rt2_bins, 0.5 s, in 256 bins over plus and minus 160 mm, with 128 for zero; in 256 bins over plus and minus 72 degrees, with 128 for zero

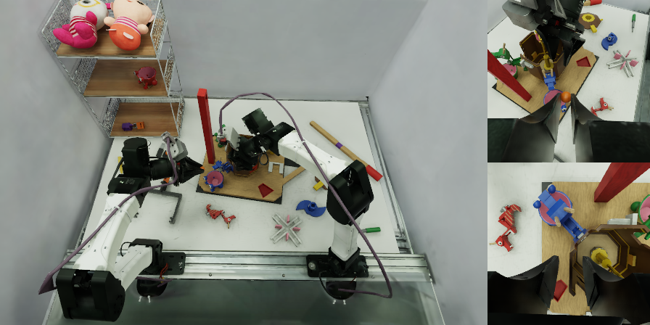R 320 34 139, 7 65 -75, 99 -10 0, 34. L 245 154 229, 37 -90 -22, -92 -39 3, 15. Camera -160 31 953, 51 -2 -86, 1 -100 3

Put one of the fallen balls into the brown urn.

0 128 128 128 128 128 128 153 128 128 128 128 128 128 255
